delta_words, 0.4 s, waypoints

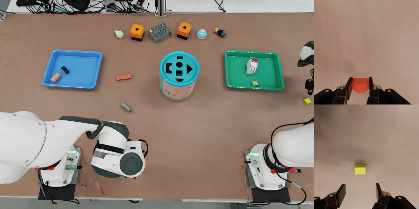R 836 939 432, 22 85 -48, 93 -4 36, 61. L -122 949 58, -8 99 7, 65 0 76, 34. Camera 1024, -2 93 36, 100 2 0

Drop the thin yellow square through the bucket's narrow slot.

R left 5 down 6 tipaway 1 cw 1 tipleft 3 open 1 L right 0 close 34
